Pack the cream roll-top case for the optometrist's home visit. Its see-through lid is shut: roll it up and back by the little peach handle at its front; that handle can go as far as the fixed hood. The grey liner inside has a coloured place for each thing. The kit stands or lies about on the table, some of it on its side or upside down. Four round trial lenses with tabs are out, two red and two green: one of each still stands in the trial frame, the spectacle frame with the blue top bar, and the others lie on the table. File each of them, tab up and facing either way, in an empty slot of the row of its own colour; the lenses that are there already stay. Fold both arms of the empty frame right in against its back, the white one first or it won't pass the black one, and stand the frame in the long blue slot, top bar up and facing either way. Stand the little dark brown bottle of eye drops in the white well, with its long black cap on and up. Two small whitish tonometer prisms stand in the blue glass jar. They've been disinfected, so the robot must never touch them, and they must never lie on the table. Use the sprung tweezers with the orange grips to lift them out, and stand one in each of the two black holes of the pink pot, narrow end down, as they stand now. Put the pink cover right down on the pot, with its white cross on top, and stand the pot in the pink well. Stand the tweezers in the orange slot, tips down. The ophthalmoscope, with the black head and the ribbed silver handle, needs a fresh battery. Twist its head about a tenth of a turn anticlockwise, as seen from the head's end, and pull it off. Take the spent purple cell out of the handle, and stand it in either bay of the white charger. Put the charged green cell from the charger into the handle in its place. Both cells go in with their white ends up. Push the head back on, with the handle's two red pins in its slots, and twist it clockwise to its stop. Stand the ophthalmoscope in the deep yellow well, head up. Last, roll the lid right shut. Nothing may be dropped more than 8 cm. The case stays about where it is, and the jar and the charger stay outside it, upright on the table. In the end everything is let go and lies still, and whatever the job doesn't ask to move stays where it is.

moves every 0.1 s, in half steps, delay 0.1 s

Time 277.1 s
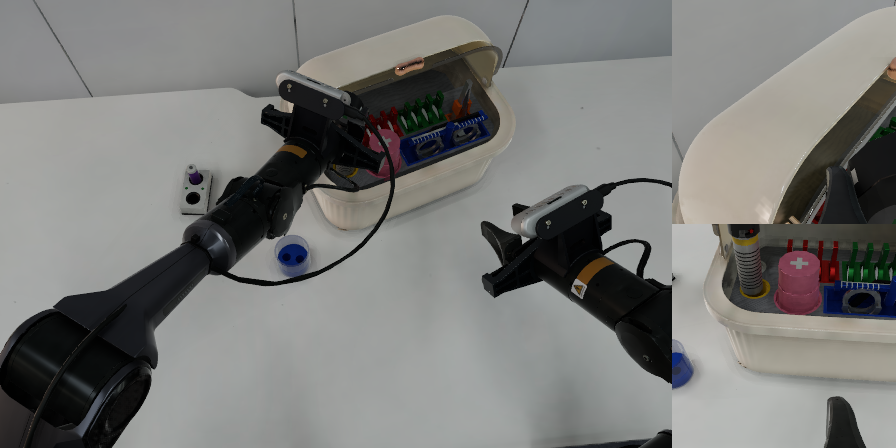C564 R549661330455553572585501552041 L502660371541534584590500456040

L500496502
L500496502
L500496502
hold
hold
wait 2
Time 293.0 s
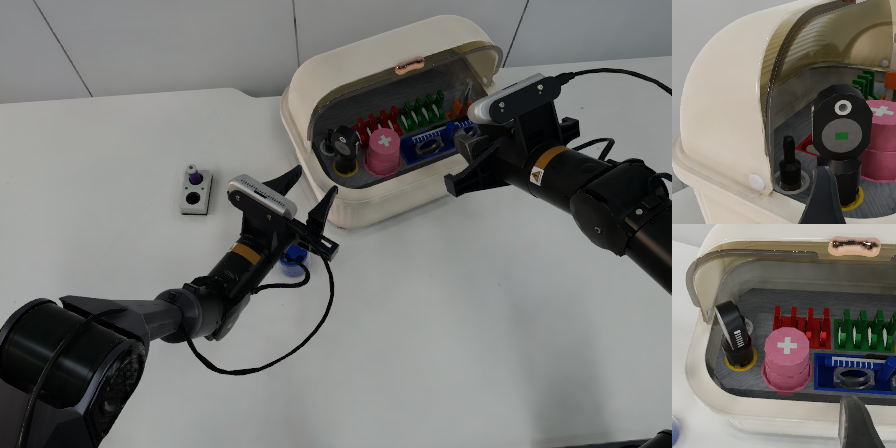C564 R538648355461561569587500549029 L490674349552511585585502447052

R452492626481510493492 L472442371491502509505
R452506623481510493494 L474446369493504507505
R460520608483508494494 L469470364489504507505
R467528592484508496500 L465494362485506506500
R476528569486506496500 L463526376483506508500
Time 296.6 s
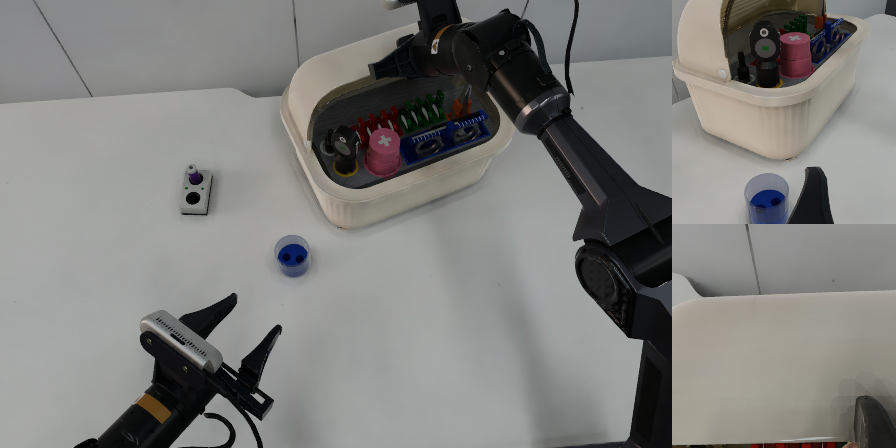C564 R521659394470573561591502542017 L475666300554527580583501444058

R503512496
R503510496
R503510496
R503510496
R502510498
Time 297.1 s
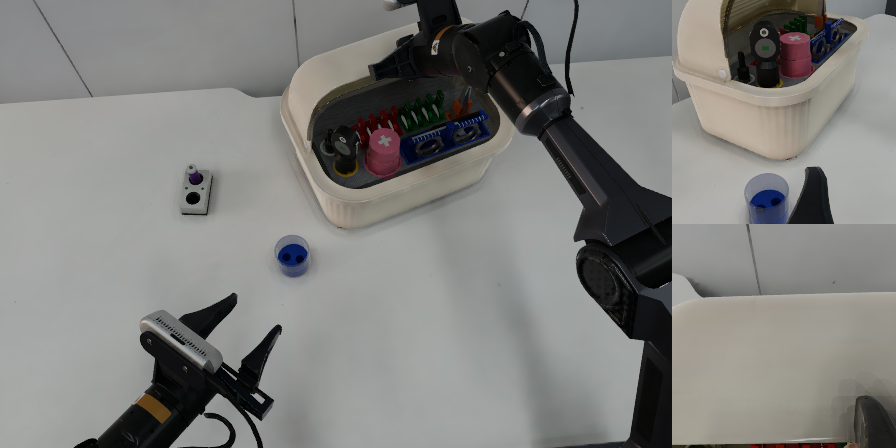C564 R521659394470573561590502543017 L475666300554527580583501444058

R502510498
R502508498
R502508498
R502508498
R502506498
R500506498
R500506498
R500504500
R500504500
R500504498
hold
R500504500
hold
R503504494
R506506489496502497500
R506506483
R505508477494500497500
R509510465490500497500
R512512459489500494500
R517518448487500494500
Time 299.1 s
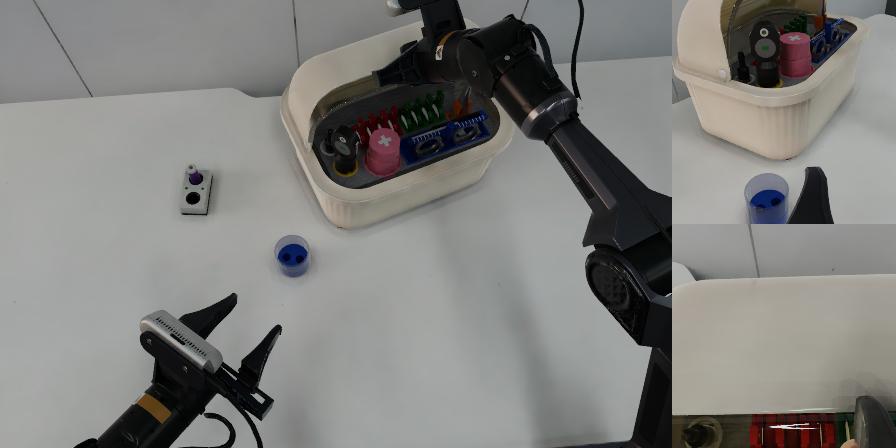C564 R523659390471575559591502542017 L475666300554527580583501444058

R522524443485500494500
R522528443485500494500
R520530444485500494500
R515526450488500496500
R513528453490500497500
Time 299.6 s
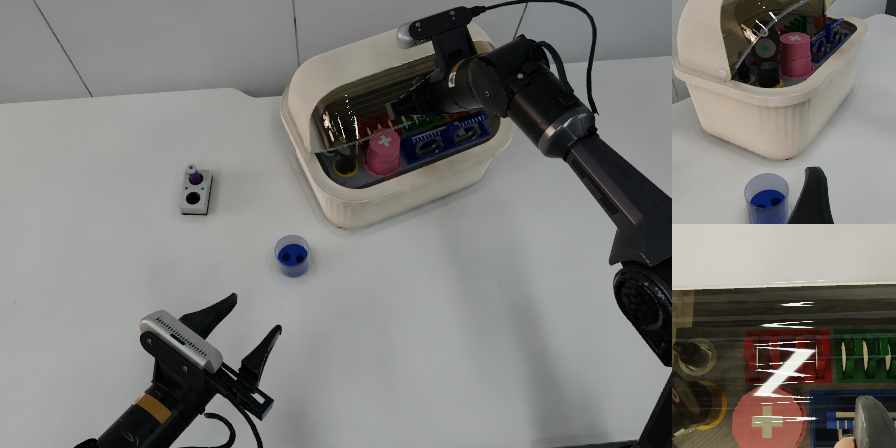C564 R529666379476584549591501542017 L475666300554527580583501444058

R504514472
R501510482498500502500
R498508488500500502500
R495508489502500502500
R493500495504498503500
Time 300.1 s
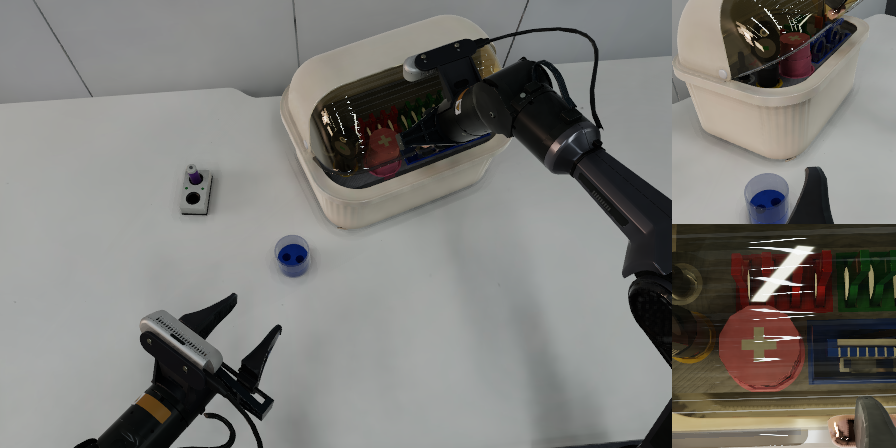C564 R533674370481589541591501542017 L475666300554527580583501444058

R492492503507500505500
R489486507509500507500
R489484508509500507500
R488480512511500508500
R488478512513498508500
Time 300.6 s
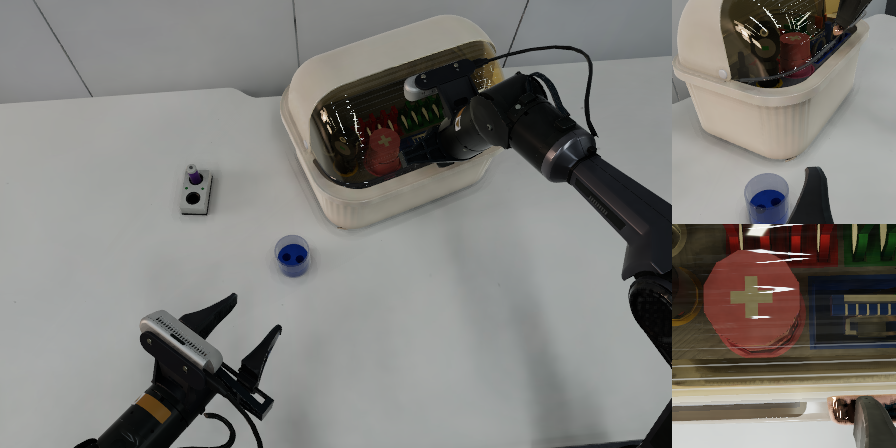C564 R535679367483592535591501541017 L475666300554527580583501444058

R486476514513498508500
R483470518515500508500
R483462522517500510500
R482462524517500510500
R481462523517498510500
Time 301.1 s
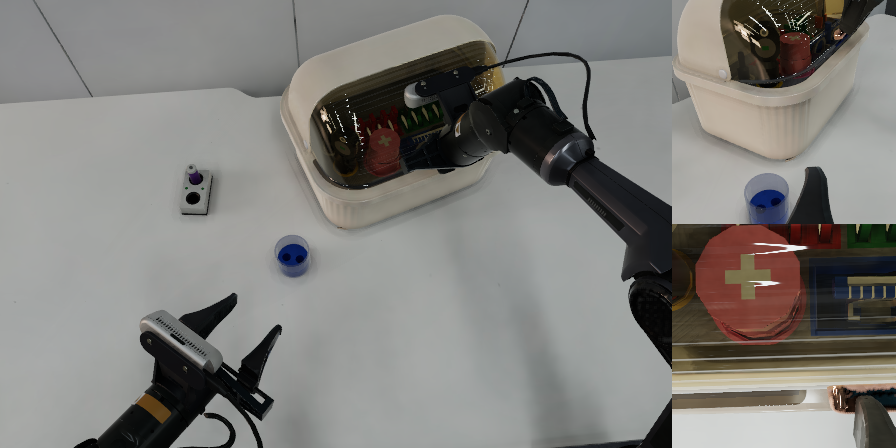C564 R535681365484593533591500541017 L475666300554527580583501444058

R481460523517498510500
R483464520515498508500
R488468514511500508500
R492474511507500505500
R495482507506500503500
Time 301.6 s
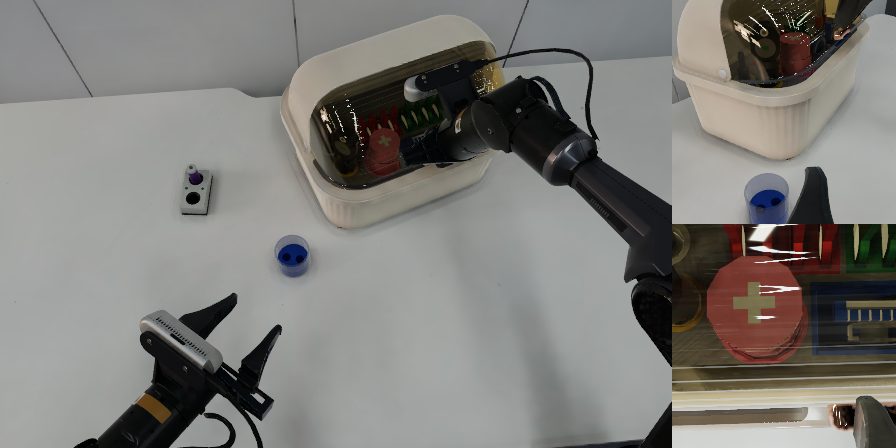C564 R534679367482591538591501541017 L475666300554527580583501444058

R497492504
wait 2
R501514494496500499500
R503530490492500497500
R503528490494500497500
R506538489492500497500
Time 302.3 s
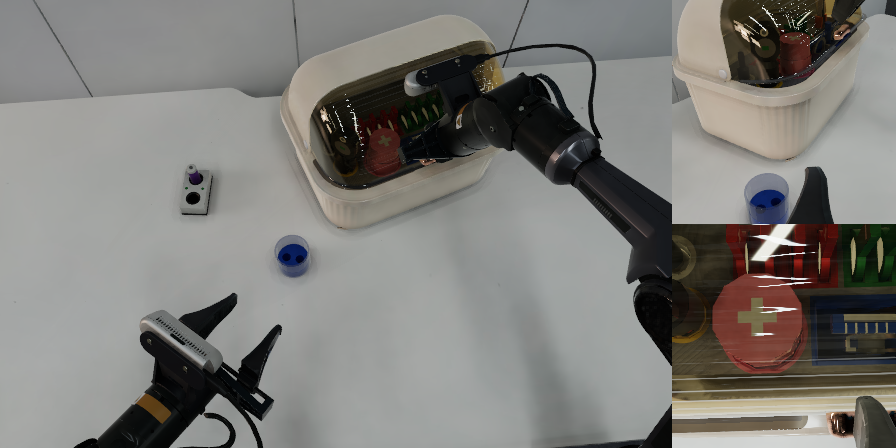C564 R534677368481590540591501541017 L475666300554527580583501444058

R506546487491500495500
R506542489491500495500
R505542491491500495500
R503544490491500495500
R506548489489500494500
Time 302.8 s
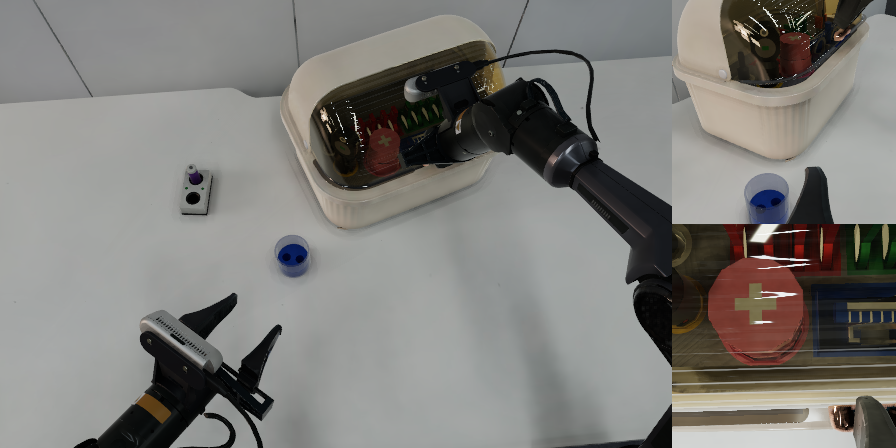C564 R534679367481591538591501542017 L475666300554527580583501444058

R506550489489500494500
R503550490489500494500
R503550492489500494500
R503542494492500497500
R503532496494500497500
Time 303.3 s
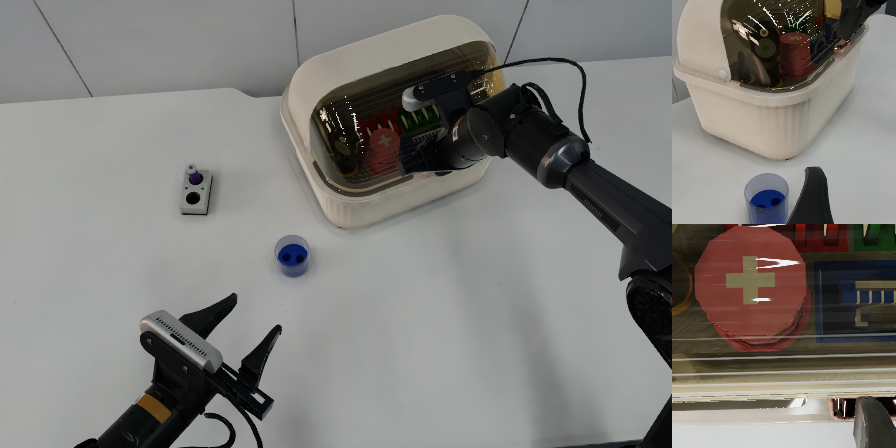C564 R535684366483593534591501542017 L475666300554527580583501444058

R500526498
R500524498
R500522498
R502522498
R500520498
R500514500
